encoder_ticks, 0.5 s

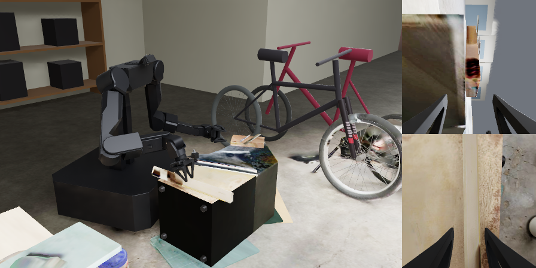R joints -27 41 52 -106 -46 -66 63, 423 -286 44, 44 -14 -89, -30 -95 0, 39. L joints -5 -17 22 70 108 -17 -47, 402 386 11, 94 -34 0, 0 0 100, 59. Camera 982 -1671 802, -32 88 -34, 94 34 0
1741,2519,2642,840,1527,1296,2761,39,1992,1856,2301,2846,3278,1853,1513,59

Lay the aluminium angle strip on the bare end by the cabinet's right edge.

1647,2582,2735,698,1622,1172,2911,40,1992,1856,2301,2846,3278,1853,1513,60
